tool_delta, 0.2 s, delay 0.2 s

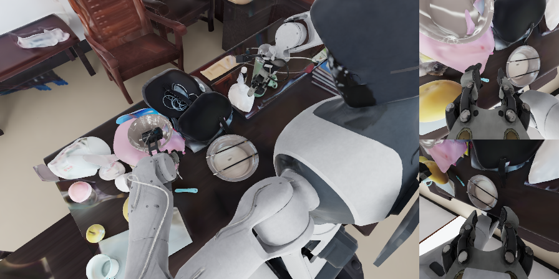R 173 679 609, -40 89 -20, 58 42 70, 50. L -135 768 374, 5 80 60, 91 -28 29, 33. Camera 982, 0 87 50, 100 0 0

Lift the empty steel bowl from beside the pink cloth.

R500500500 L525469494512506467510
